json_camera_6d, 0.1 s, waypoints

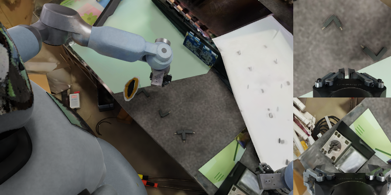R 398 322 907, 0 41 91, -4 -91 41, 103. L 68 -54 1182, 7 32 95, -97 -20 14, 10. Camera 1100, 0 -41 -91
{"right": {"position": [0.398, 0.322, 0.907], "rotation": [-0.999, 0.035, -0.018, -0.039, -0.911, 0.410], "gripper": 0.103}, "left": {"position": [0.068, -0.054, 1.182], "rotation": [-0.230, 0.928, -0.295, -0.971, -0.196, 0.139], "gripper": 0.010}}

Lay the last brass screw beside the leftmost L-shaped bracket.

{"right": {"position": [0.398, 0.322, 0.908], "rotation": [-0.999, 0.034, -0.017, -0.038, -0.911, 0.411], "gripper": 0.103}, "left": {"position": [0.088, -0.068, 1.194], "rotation": [-0.478, 0.853, -0.210, -0.872, -0.432, 0.230], "gripper": 0.014}}
